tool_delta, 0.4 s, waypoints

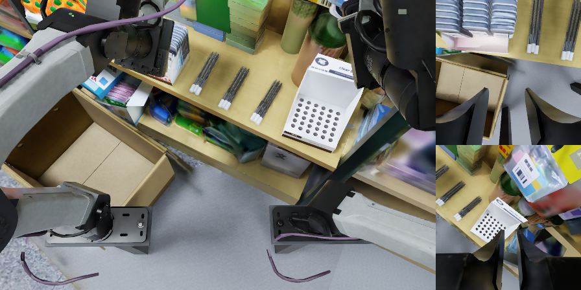R 196 342 295, -1 43 90, 92 -36 18, 15. L -124 551 417, 22 77 60, 94 -1 -33, 46. Camera 1154, 1 92 39, 100 -1 0

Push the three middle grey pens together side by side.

R500500500500500500499 L496497497502499501499
